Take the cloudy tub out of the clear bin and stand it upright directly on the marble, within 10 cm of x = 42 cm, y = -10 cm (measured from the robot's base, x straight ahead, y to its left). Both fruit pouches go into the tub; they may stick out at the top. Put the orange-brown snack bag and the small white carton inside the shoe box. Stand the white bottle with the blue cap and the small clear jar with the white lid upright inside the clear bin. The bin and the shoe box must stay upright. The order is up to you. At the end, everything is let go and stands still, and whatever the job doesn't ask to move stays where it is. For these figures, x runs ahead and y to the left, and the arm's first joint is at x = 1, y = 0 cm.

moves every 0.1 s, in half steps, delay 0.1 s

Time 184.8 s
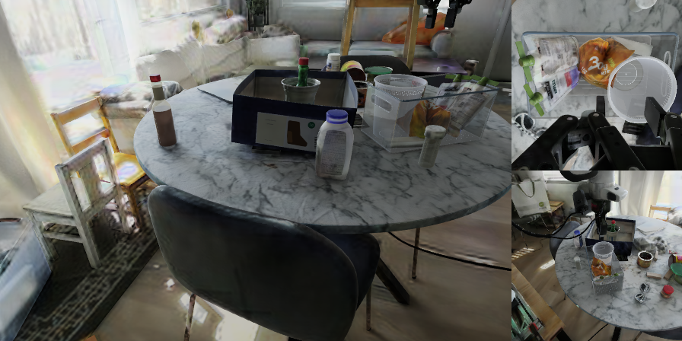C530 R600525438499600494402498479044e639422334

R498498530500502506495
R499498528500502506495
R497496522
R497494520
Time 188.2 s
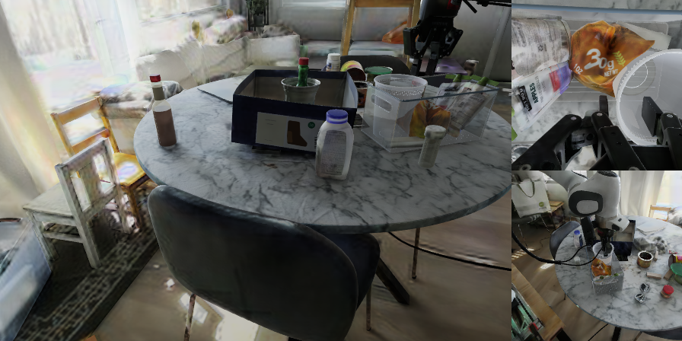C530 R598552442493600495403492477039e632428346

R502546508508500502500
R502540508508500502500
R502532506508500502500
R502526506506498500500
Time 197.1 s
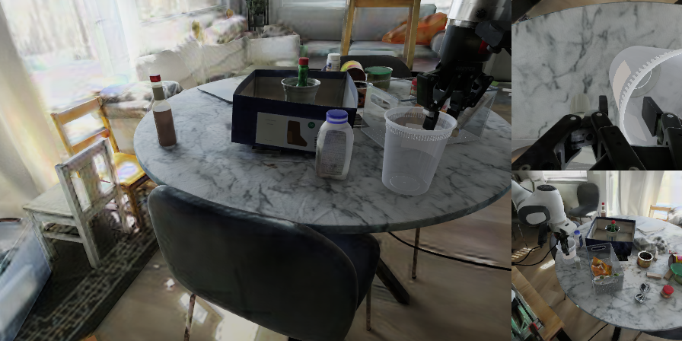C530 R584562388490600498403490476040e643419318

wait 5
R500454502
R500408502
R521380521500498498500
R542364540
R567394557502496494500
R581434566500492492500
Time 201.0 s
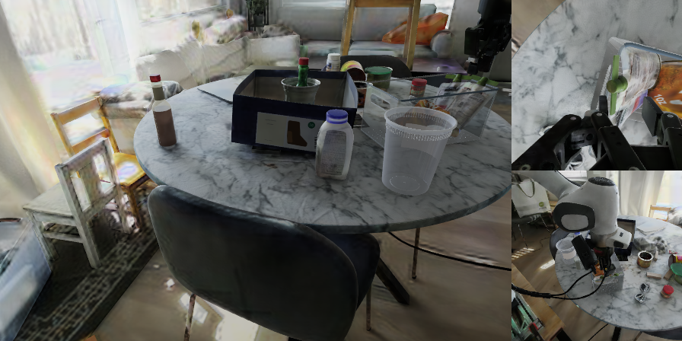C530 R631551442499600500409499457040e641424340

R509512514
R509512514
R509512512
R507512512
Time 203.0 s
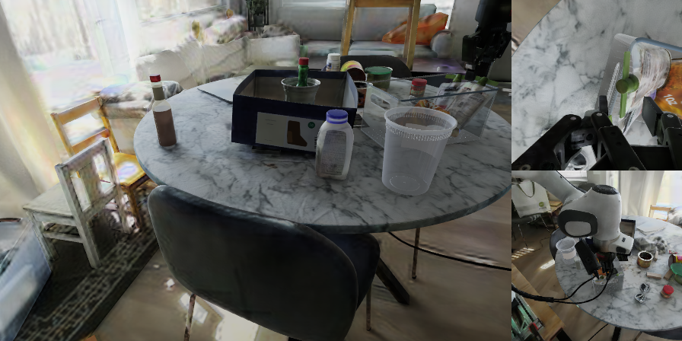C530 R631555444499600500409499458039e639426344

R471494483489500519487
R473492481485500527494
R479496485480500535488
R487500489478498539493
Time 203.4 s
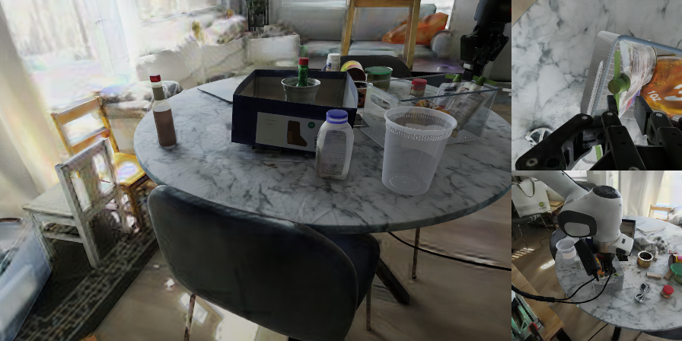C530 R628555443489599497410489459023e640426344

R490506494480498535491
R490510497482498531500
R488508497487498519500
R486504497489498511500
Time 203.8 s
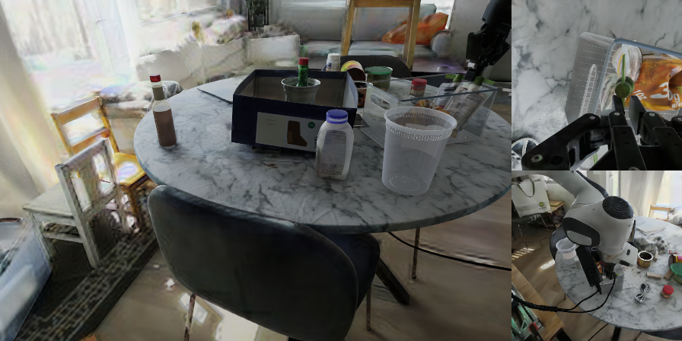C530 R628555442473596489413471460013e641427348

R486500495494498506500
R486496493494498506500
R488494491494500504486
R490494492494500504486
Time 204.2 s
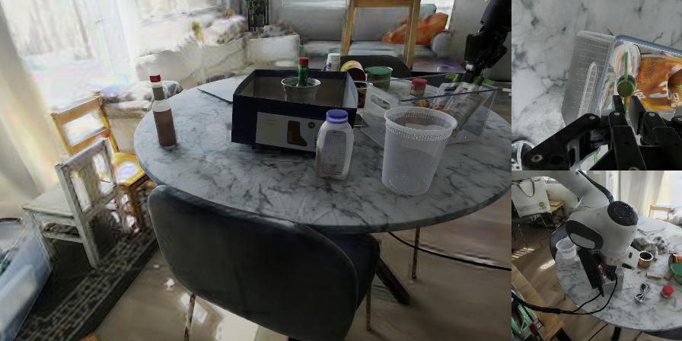C530 R627556442470595487414468460012e640429350

R494496494496500504488
R496498496
hold
hold
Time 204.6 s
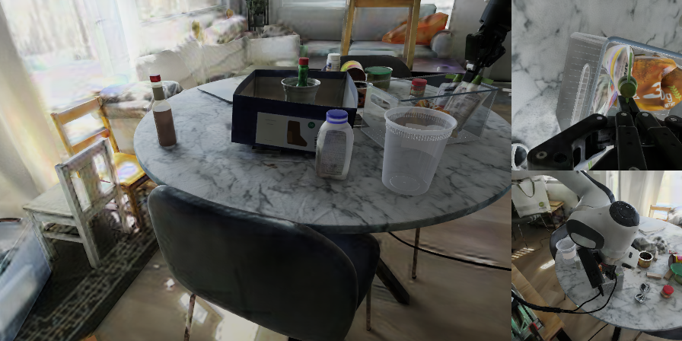C530 R626556442469594486415466460003e641429350

hold
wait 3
R496460500504500490496
R492420500509500482496
R490382497513500471496
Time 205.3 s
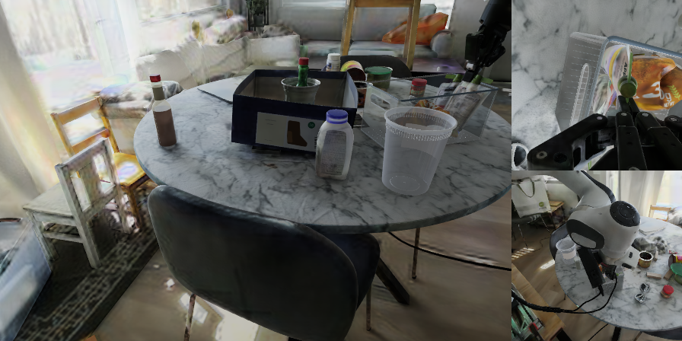C530 R626555442469594486415466460003e641428349

R486356491518502463497
R487344483520502459497
R489344477522502457497
R493350476522502455497
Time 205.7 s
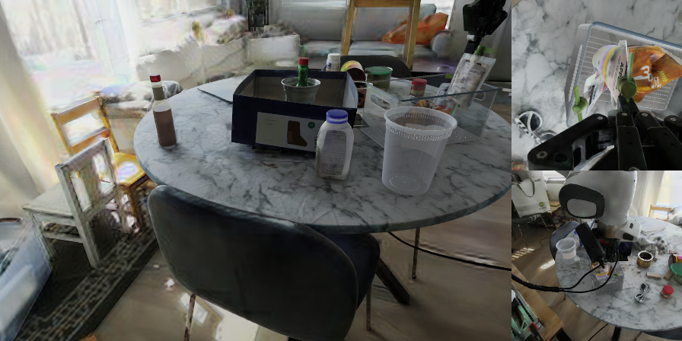C530 R624537444486599493411484458002e642424339

R495358478522502455497
R499400480516504469497
R503440486511504481497
R508474492507504488497
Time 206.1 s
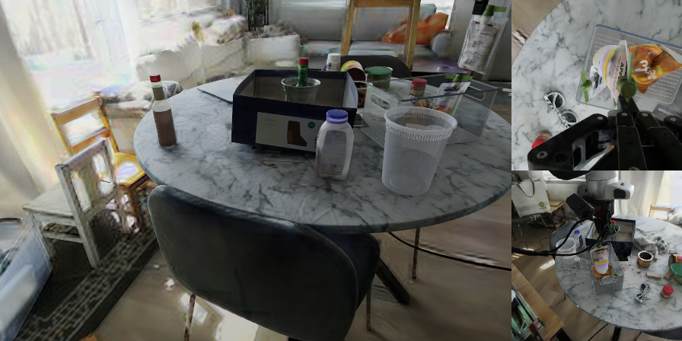C530 R621518442504600501410504457002e645420328

R514492497504502492497
R512496497502502492497
R510496497502502494497
R508498496502500494497
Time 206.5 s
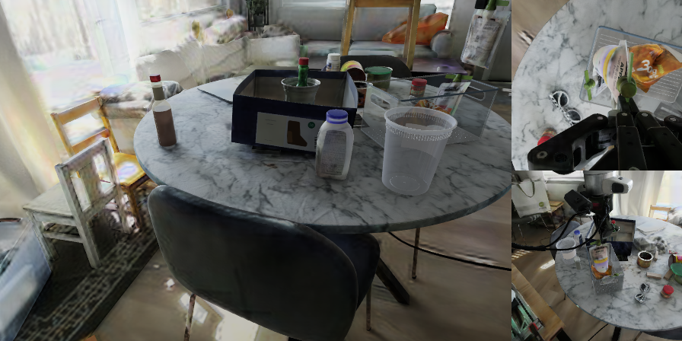C530 R622517442506600503410507458002e645420326

R502498494
R500498494
R498498494
R500498494
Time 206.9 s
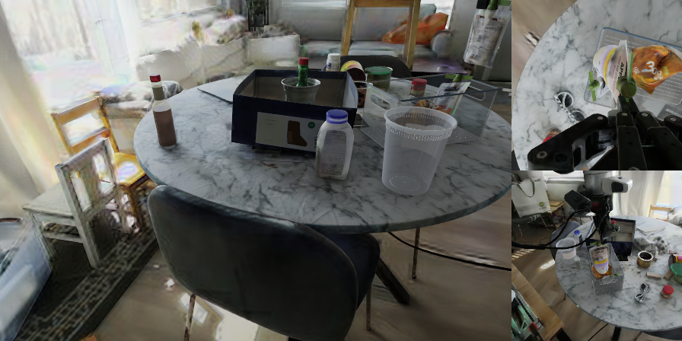C530 R622517442509600503410509458002e645420326

R500498496
hold
hold
hold
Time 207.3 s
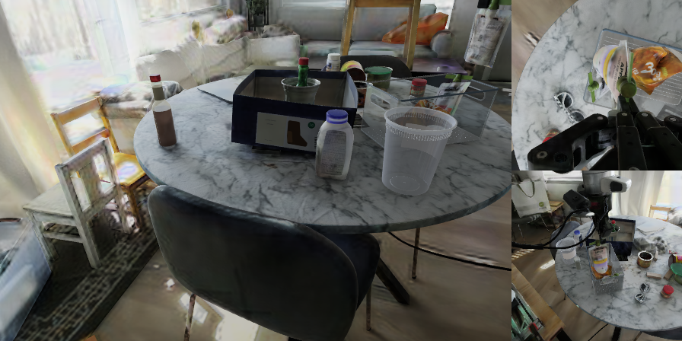C530 R623516441508600503410509458002e645420325

hold
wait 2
R479500481500490500497
R458498460498480502497
R439496439498472502497
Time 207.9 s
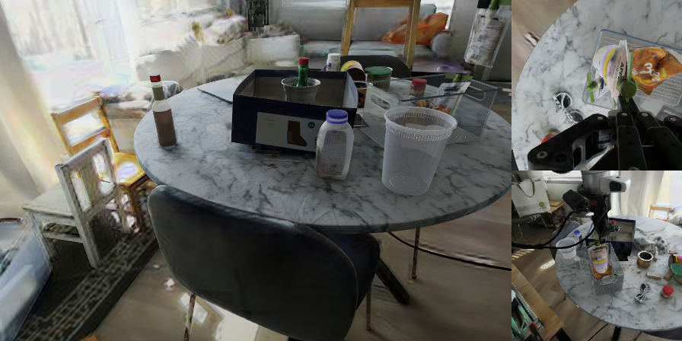C530 R621516440508600503410509457002e646420325

R451494447498476502497
R451494443498474502497
R451494439496470502497
R443494431494466500497
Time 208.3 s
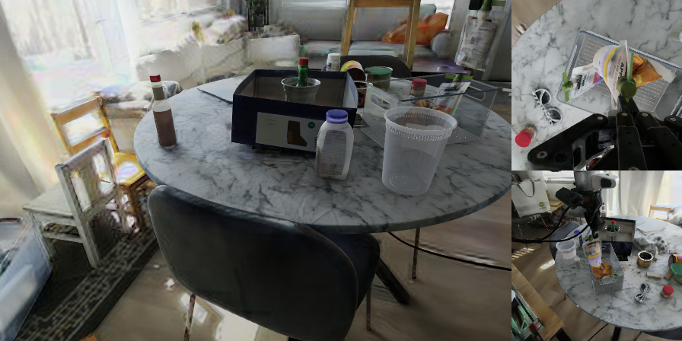C530 R613516433507600503416508447002e647419320

R457494444496472500497
R453494442496472502497
R451494437494470502497
R444494429494466502497
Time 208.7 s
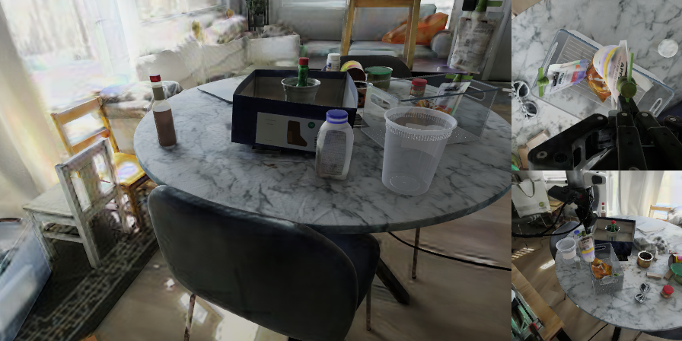C530 R605516425507600503424507436002e648419316

R455494444494474502497
R449494441494474502497
R447494437492470504497
R437494431492466504497
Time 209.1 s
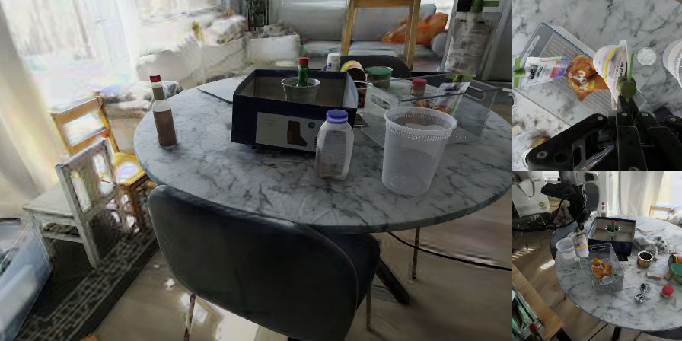C530 R598515416508600503433507426002e650419313

R449494443492474504497
R445494439492474506497
R441494435492472506497
R434494427490468505497
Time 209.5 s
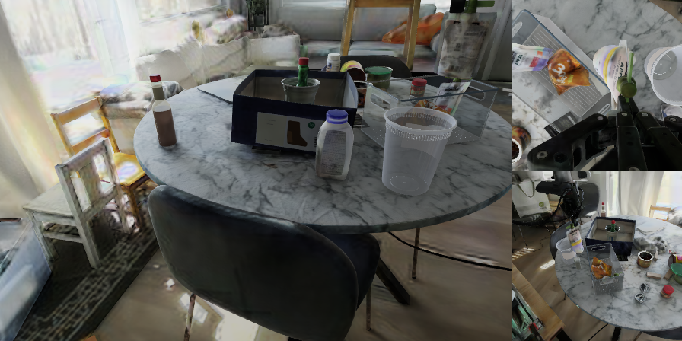C530 R590515409508600502444506417002e651419310

R447494441492476506497
R445494439492474506497
R441496435490470505497
R439496433490466505497
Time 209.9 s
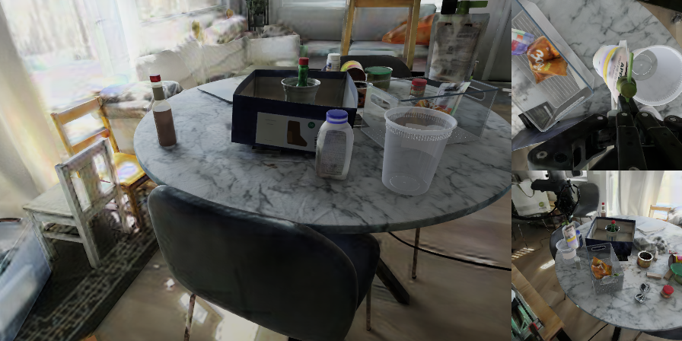C530 R582514401508600502455505411002e651419309

R437500433490474503497
R441502435492484504497
R445508439492492504497
R447512441494496504497
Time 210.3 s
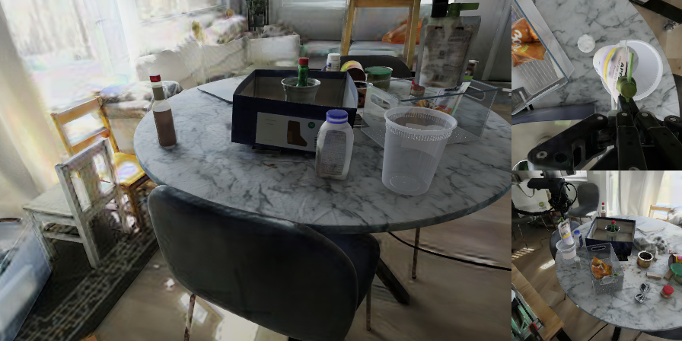C530 R574515392507600501467503406002e651419308

R458524454494500504497
R466536466494502504497
R475558481496504506497
R478578493496504506497
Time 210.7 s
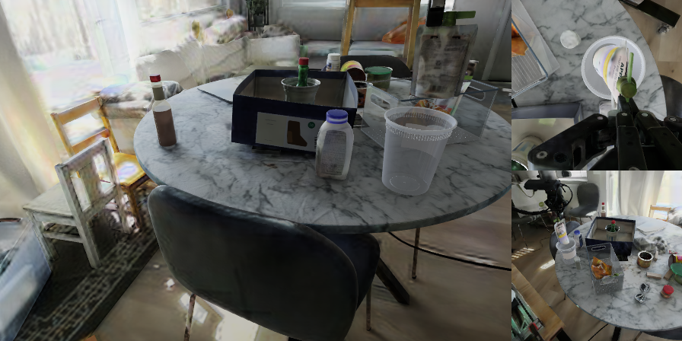C530 R570518385509600500469502405002e651419308

R478598497496504506497
R478608499496504506497
R478604501496504506497
R478602501498504506497
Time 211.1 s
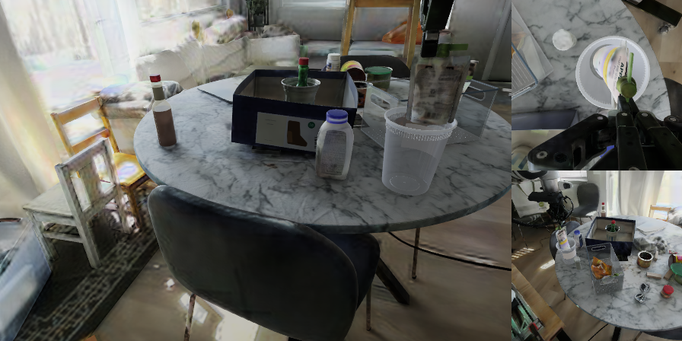C530 R570530385508600499469502405002e648419310

R478594501498504506497
R478584501498504506497
R480566503498502506497
R480556503498502506497
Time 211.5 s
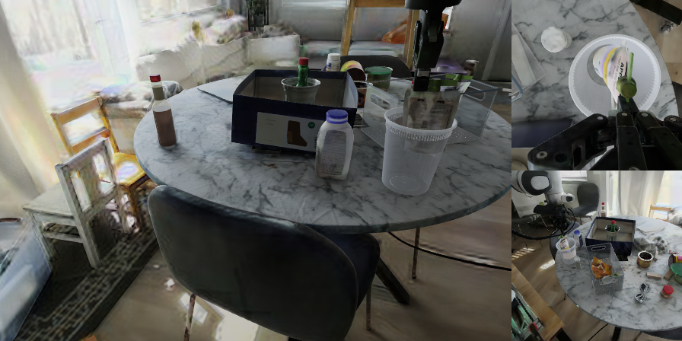C530 R570543384508600499469501405002e643419315

R480546505498504506497
R482542505498504504497
R482538503
R482530503
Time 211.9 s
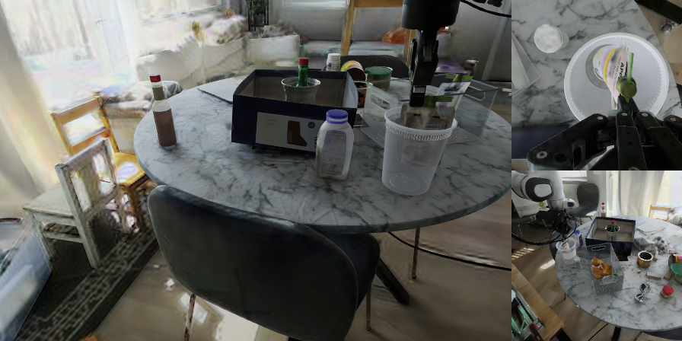C530 R570549384508600498469501405002e640419318

R484528505500504506497
R484526505500504506497
R484526503
R486526503
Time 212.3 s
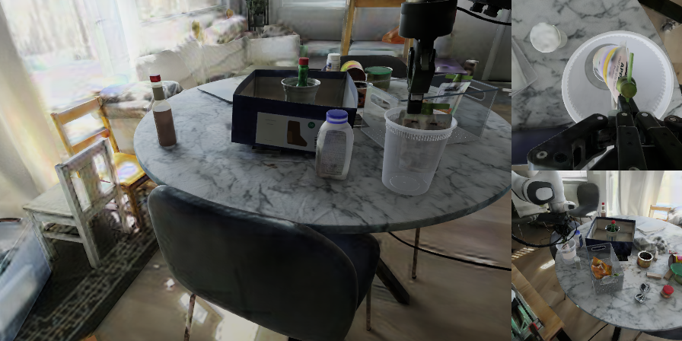C530 R569552384508600498469501405002e639420320

R486524503
R486520505500504504523
R484516505500504504523
R484512505500502504522
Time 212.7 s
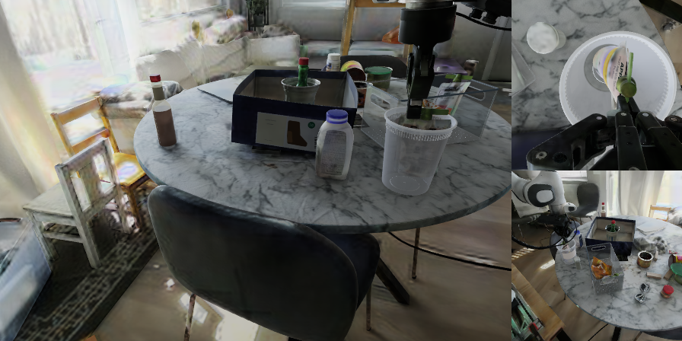C530 R570554384507600498468501405008e638420320

R486510505500502504513
R486512505500502504505
R486512505
R488510503
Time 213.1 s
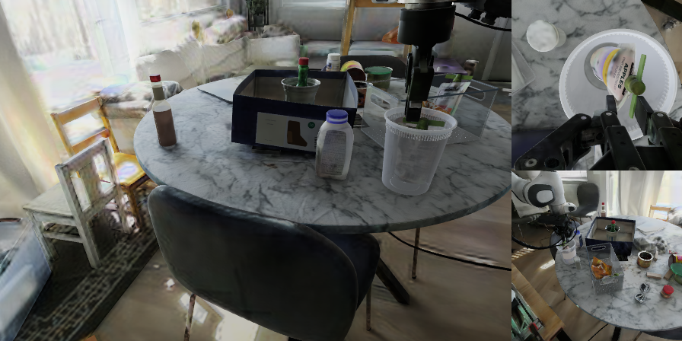C530 R569554384507600499469501405026e637420321

R492508504
R496506504
R498502504
R498498504
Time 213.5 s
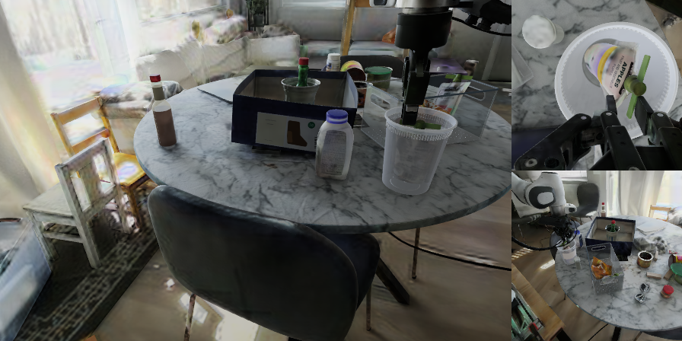C530 R568555384506600499468501405026e636420322

R498496502
R496496502
hold
hold
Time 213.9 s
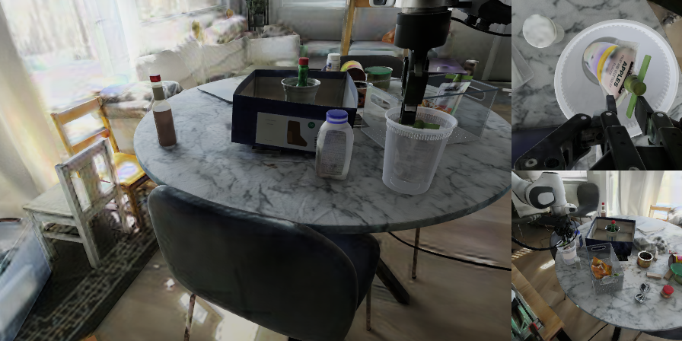C530 R568555385505600499467500406026e636420322

hold
hold
hold
hold
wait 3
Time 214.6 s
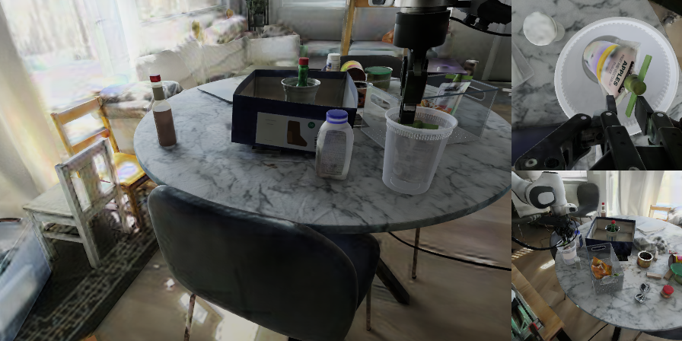C530 R567555385505600499467500405026e636420322

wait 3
R508454504
R514410509
R532408532500508500500
R552420551502516502500
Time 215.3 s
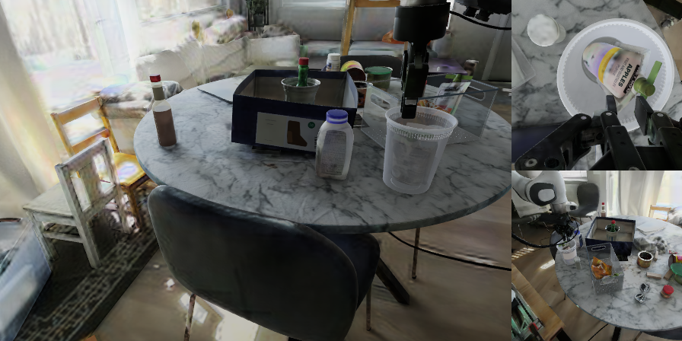C530 R568551386507600497467500405026e637420321

R571448562504522504500
R558474545502516502500
R558488545502516502500
R558494545502516502500
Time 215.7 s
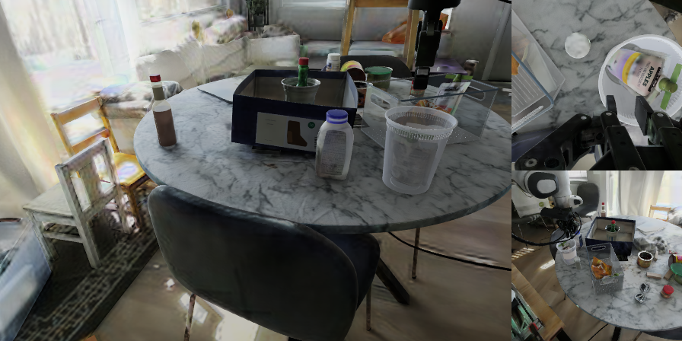C530 R575543395505600498459500409026e642419318

R565494555502518502500
R554494547502514500500
R553494553504514500505
R555496557504516500505
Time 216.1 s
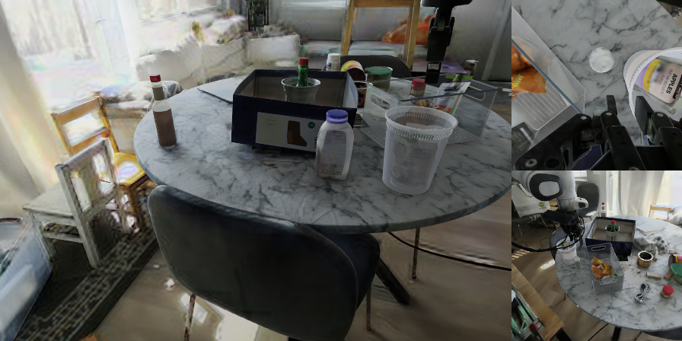C530 R584543402504600497452499412026e643419319

R563498567504518500500
R551500555504514500500
R553502561504514500500
R553502565504516500500
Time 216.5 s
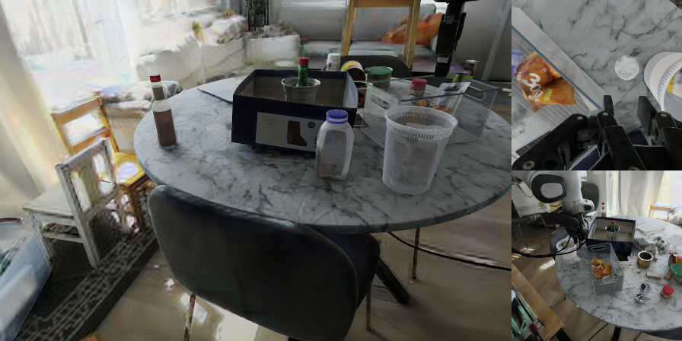C530 R592542409503600497444499417031e644419321

R560502573504518500500
R547504560504514500500
R551504563504514500500
R551504567504516500500
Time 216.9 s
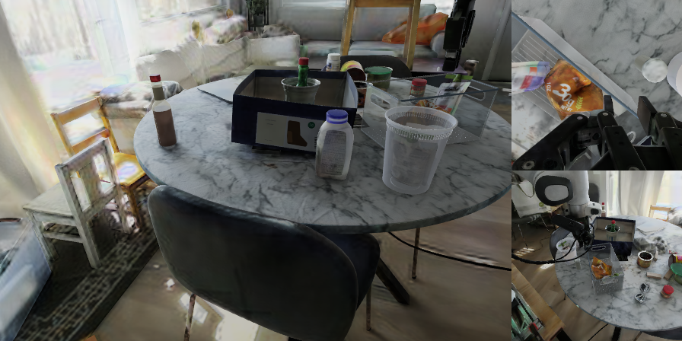C530 R600542418502600497438499422031e643420324

R558504575504518500500
R545504562504514500500
R547504564504514500506
R549504567504516500506
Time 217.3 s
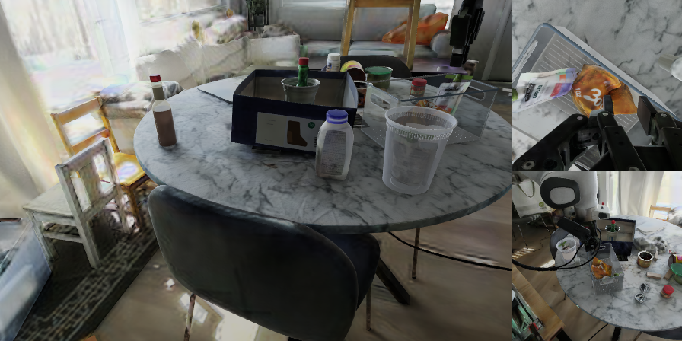C530 R608542426502600498432500427031e643420328

R556504573504520502505
R545504560504516502500
R549504565502516502500
R551504567502516500500
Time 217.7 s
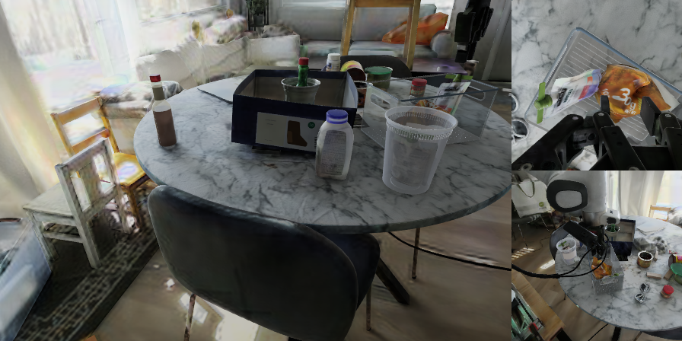C530 R616542434501600498426500433037e642422332

R558504575502518500500
R547504560502514500500
R547518558502516500500
R543528554500516500500
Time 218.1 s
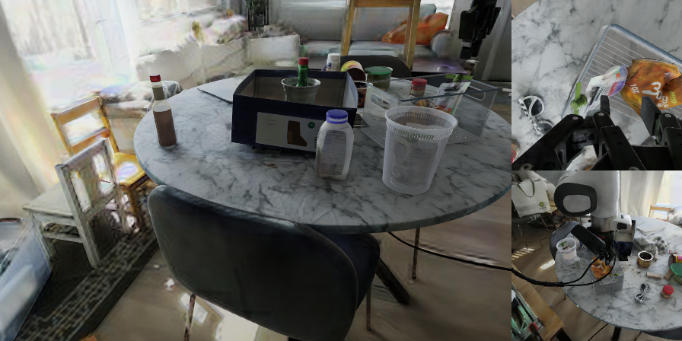C530 R624542443500600499421500439037e641423338

R541534554502516500500
R536532548502512500500
R526536539504508498500
R514536531
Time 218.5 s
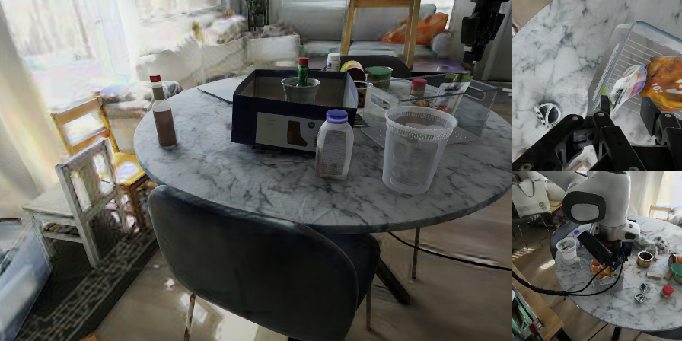C530 R629546448500600498417499445037e640425343

R507534524
R505532522
R505524520
R503520518
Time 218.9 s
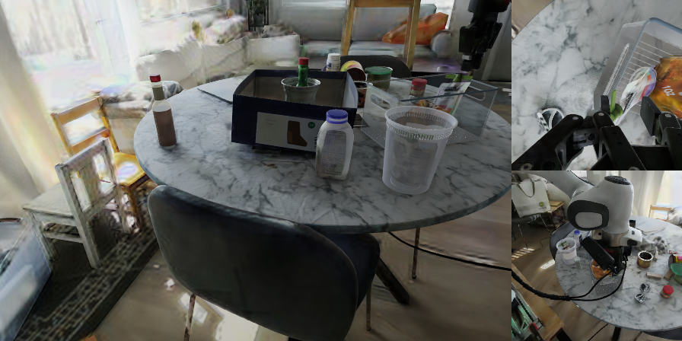C530 R631551450500600497416499446037e638427347

R503518516
R503518516506500500500
R503518516506500500500
R503516516506500500500
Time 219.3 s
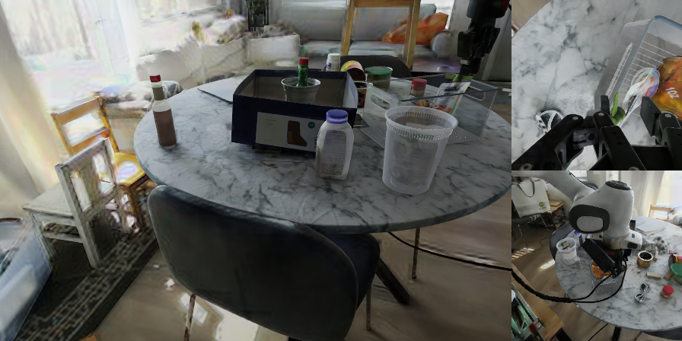C530 R631554450500600497416499446037e638428349

R503512516506500500500
R503508516506500500500
R503504516508500500500
R501502516508502500500
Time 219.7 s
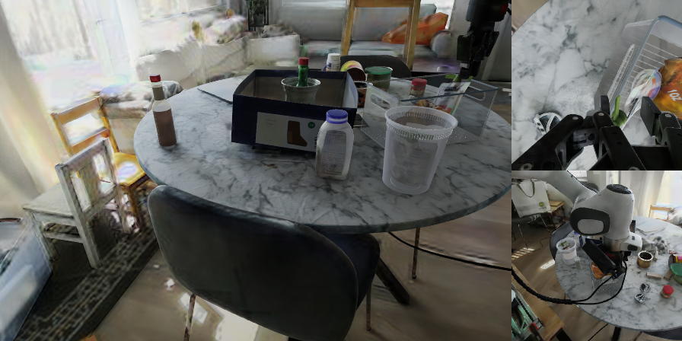C530 R631555450500600497416498445037e637429350

R501500514508502500500
R501500512506502500500
R502502508
R502502504
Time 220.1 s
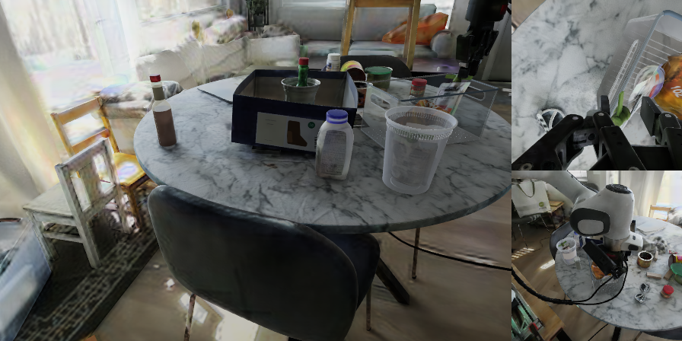C530 R631555452500600499416499446037e637429350

hold
hold
hold
R498500496
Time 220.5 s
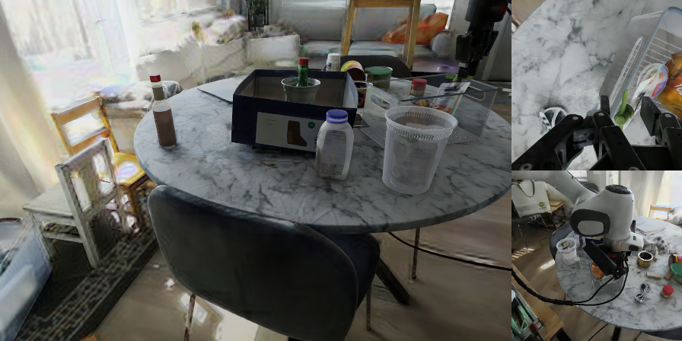C530 R631556452500600500416500446037e637429350

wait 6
R492496496
R486496491500500502500
R481494487498500504500
R477492483
R479490483494502510492
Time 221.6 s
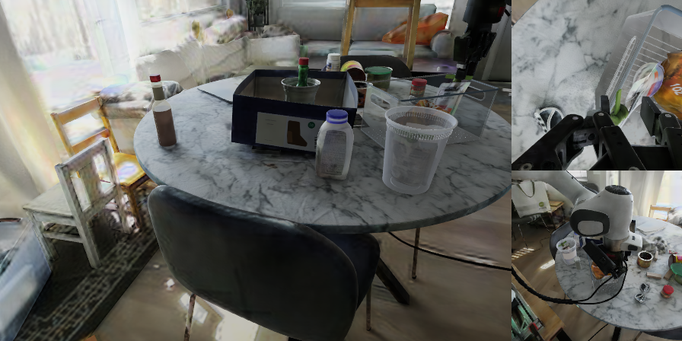C530 R629556451499600499416499446037e637429350

R479488483491502514492
R483490483483500525486
R487494483476496533493
R491500490474494535489
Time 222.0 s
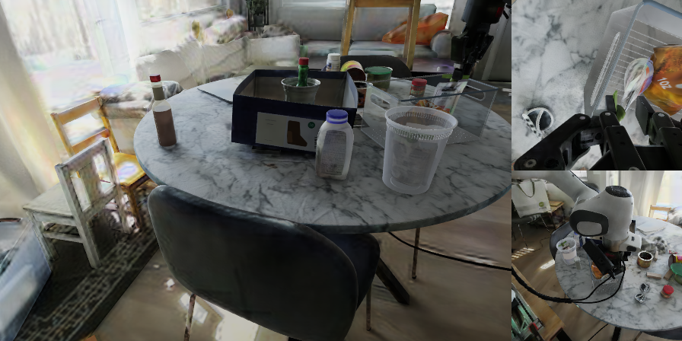C530 R626556450491600496415490449024e638429350

R496506502476494533495
R494512508479492527492
R492516510481492523500
R490512509487492515500
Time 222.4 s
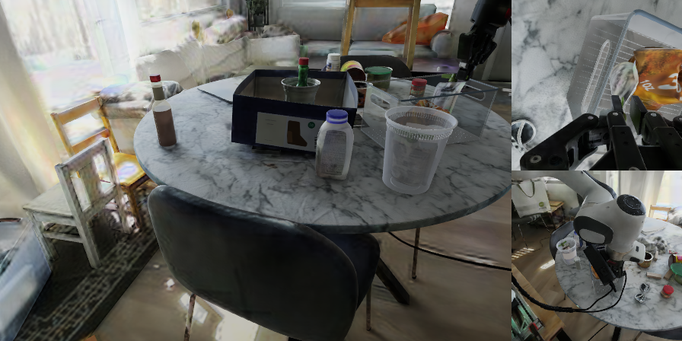C530 R626556448476596487417473451015e640431354

R490506509492492510500
R490500507494492506500
R490496503494492504500
R492496504494494504486
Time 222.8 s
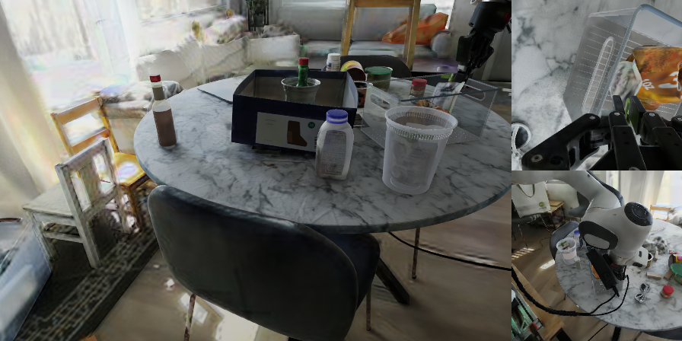C530 R626558449472595485419468451013e640433357

R494496502494494504486
R498498504496494502489
hold
hold
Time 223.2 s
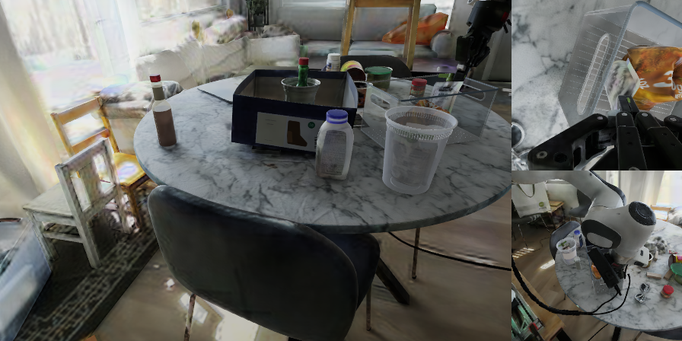C530 R625557449471594482420466450002e640433358

hold
hold
hold
hold
